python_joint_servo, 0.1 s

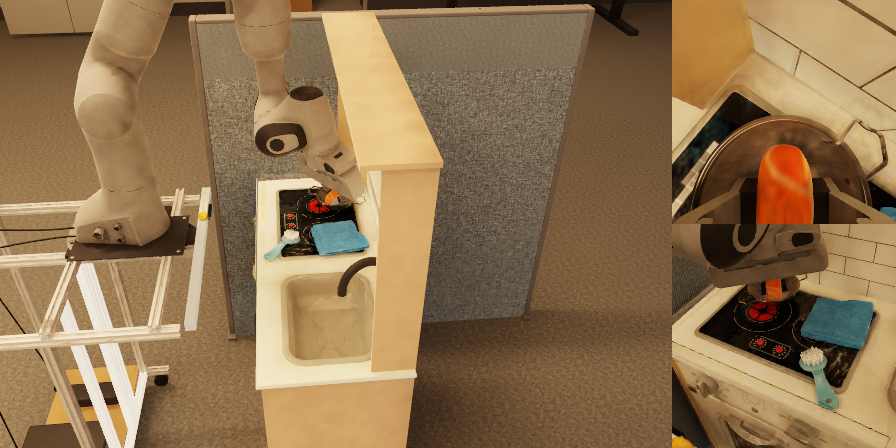R joints 9 29 4 -148 12 191 11, 453 84 32, 24 4 -97, 54 -83 10, 29. Camera 326 -1119 843, 8 80 -60, 99 -10 0
arm.servo_j([0.166, 0.503, 0.063, -2.589, 0.216, 3.338, 0.196])
arm.gripper.move(0.029)

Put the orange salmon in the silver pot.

arm.servo_j([0.168, 0.495, 0.062, -2.594, 0.219, 3.335, 0.199])
arm.gripper.move(0.027)
